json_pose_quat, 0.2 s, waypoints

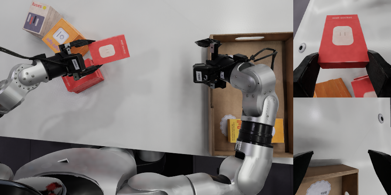R 286 -242 112, 41 57 -71, 86 3 52, 77. L 301 11 132, 41 -69 -59, -89 -18 -42, 52. Camera 147 -198 740, 7 13 -99, 1 -99 -13
{"right": {"position": [0.286, -0.242, 0.112], "rotation": [0.023, -0.584, -0.718, -0.379], "gripper": 0.077}, "left": {"position": [0.301, 0.011, 0.132], "rotation": [0.109, 0.631, -0.632, 0.437], "gripper": 0.052}}

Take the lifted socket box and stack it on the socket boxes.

{"right": {"position": [0.244, -0.295, 0.119], "rotation": [-0.018, -0.628, -0.729, -0.271], "gripper": 0.078}, "left": {"position": [0.267, 0.066, 0.133], "rotation": [0.211, 0.685, -0.538, 0.444], "gripper": 0.040}}
